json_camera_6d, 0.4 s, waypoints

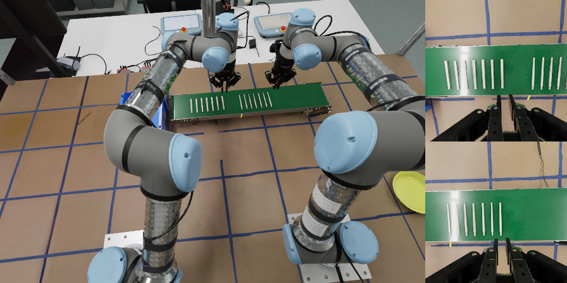R 287 -252 970, 2 46 89, 100 -9 3, 15. L 52 -233 959, 1 47 89, 100 -9 3, 16. Camera 946, -2 -46 -89
{"right": {"position": [0.287, -0.252, 0.970], "rotation": [-0.095, -0.881, 0.464, 0.995, -0.093, 0.028], "gripper": 0.015}, "left": {"position": [0.052, -0.233, 0.959], "rotation": [-0.099, -0.880, 0.464, 0.995, -0.094, 0.034], "gripper": 0.016}}

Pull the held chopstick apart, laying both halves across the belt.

{"right": {"position": [0.287, -0.253, 0.969], "rotation": [-0.088, -0.882, 0.463, 0.996, -0.086, 0.026], "gripper": 0.014}, "left": {"position": [0.052, -0.232, 0.964], "rotation": [-0.105, -0.879, 0.466, 0.994, -0.099, 0.038], "gripper": 0.016}}
